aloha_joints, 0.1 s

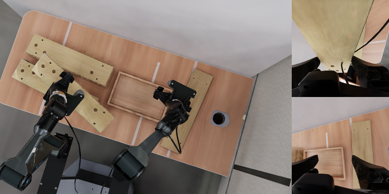R joints -30 94 -64 24 52 -28, 349 -233 126, 39 18 -90, -10 -97 -24, 99. L joints -13 59 -42 31 54 84, 242 204 181, 48 35 -80, -86 37 -36, 92. Camera 137 -197 1521, 12 4 -99, 33 -94 0
[-0.222, 1.028, -0.728, 0.545, 0.934, 1.464, 0.92, -0.518, 1.645, -1.116, 0.417, 0.900, -0.496, 0.99]

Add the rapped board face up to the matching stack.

[-0.102, 1.106, -0.719, 0.538, 0.902, 1.510, 0.51, -0.559, 1.712, -1.136, 0.329, 0.865, -0.512, 1.00]
